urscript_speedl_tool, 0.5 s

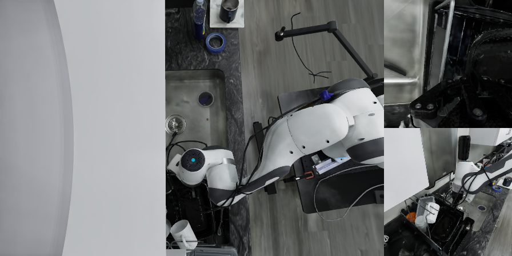R -19 1044 -56, -4 97 -26, 18 -25 -95, 14. Camera 1205, -1 98 18, 100 1 0

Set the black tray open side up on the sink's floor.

speedl(in_tool([-0.007, 0.010, -0.067, 0.17, 0.00, -0.02]), a=5)
rq_move(254)
